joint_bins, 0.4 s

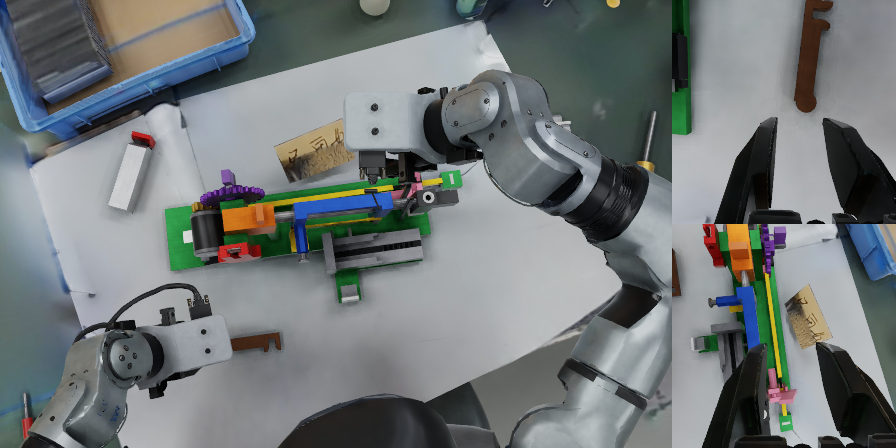R joints -98 -67 51 -4 47 60 61, 321 -82 219, 22 54 -81, 95 -29 7, 31. L joints -107 98 -114 -33 -36 24 -48, 190 170 62, -3 -32 -95, -100 7 1, 30. Camera 155 4 824, 17 -5 -98, -30 -95 0

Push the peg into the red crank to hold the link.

137 133 113 107 150 144 100 100 123 134 129 131 129 139 121 93
